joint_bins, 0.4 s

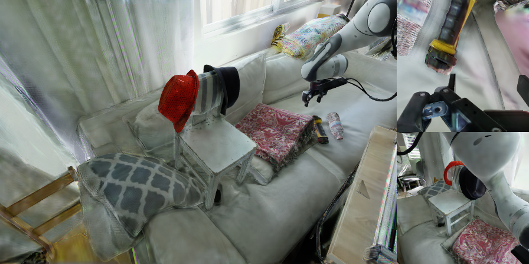R joints -41 72 -10 -77 4 148 -17, 430 -528 187, -10 -6 -99, 52 85 -11, 78. Camera 269 573 884, 52 -51 -69, -74 -67 -7

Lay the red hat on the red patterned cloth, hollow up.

162 91 120 86 96 129 124 222
